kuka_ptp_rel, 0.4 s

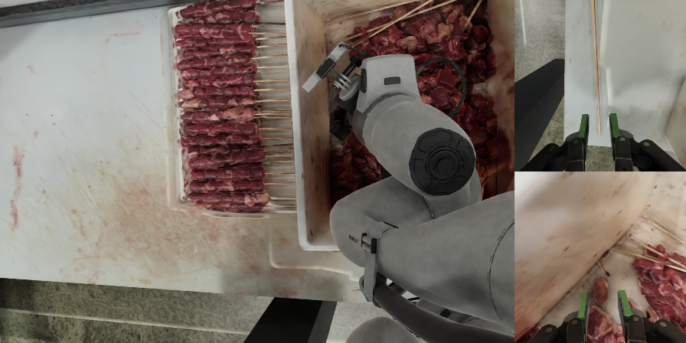R joints 13 51 16 -122 1 197 -27, 541 68 73, 32 34 -89, 74 -67 1, 36. L joints -67 34 0 -146 -19 179 -144, 190 -108 60, 0 0 -100, 99 15 0, 28. Camera 462 9 859, -7 28 -96, -3 -96 -28

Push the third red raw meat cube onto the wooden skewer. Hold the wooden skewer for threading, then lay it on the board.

R: PTP_REL {A1 0.44, A2 3.84, A3 -0.26, A4 2.64, A5 0.27, A6 1.19, A7 -0.97}
R: GRIP(35.6)
L: PTP_REL {A1 1.13, A2 4.48, A3 -1.22, A4 2.25, A5 -0.37, A6 2.30, A7 0.55}
L: GRIP(26.2)
